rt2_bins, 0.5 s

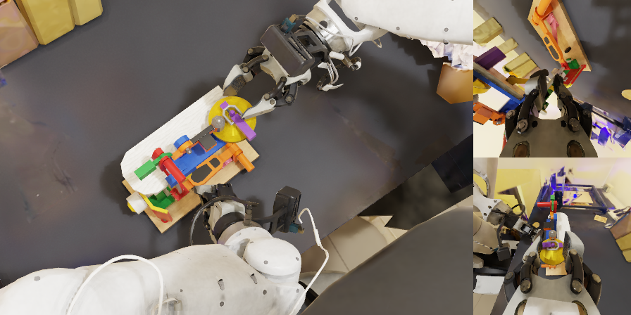R 439 -112 287, -4 98 -21, 100 4 4, 41. L 378 -12 143, 71 -6 -70, -57 54 -62, 9. Camera 208 46 1001, 22 -15 -96, -56 -83 0

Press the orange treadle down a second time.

0 127 103 124 101 146 76 63 108 151 150 105 139 156 64
